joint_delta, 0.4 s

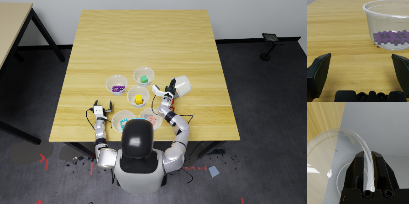R joints -75 -31 62 22 -16 64 -9, 484 -161 168, 95 -30 -1, 2 4 100, 10. L joints -22 20 17 23 -14 -10 -15, 380 276 46, 100 5 -6, 4 -100 -6, 82. Camera -119 -49 1028, 46 1 -89, 4 -100 1

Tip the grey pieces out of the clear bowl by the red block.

R492504505502493507503494
